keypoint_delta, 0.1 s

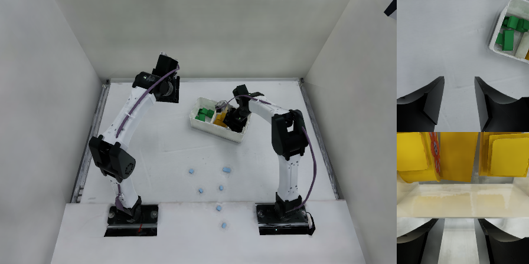R 183 933 586, -32 94 11, 38 2 93, 40. L -125 699 585, 0 77 64, 100 5 -7, 44. Camera 963, 0 86 52, 100 0 0

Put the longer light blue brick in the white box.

R505445486505502495502505486 L500500500505500500496500501
